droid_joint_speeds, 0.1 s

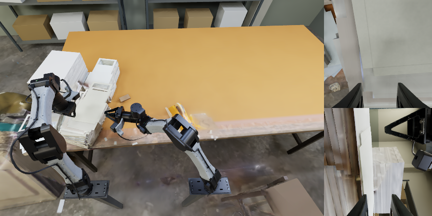R joints 49 133 85 47 -31 -90, 341 222 170, 16 99 -1, 2 1 100, 25. L joints 17 102 101 -85 1 33, 325 403 200, 8 0 -100, -27 -96 -3, 36. Camera -157 -36 947, 57 -4 -82, -3 -100 3

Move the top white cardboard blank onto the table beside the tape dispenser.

[0.00, -0.01, 0.01, -0.02, 0.00, 0.00, 0.76, -0.01, -0.43, -0.08, 0.02, 0.11, -0.36, 0.63]
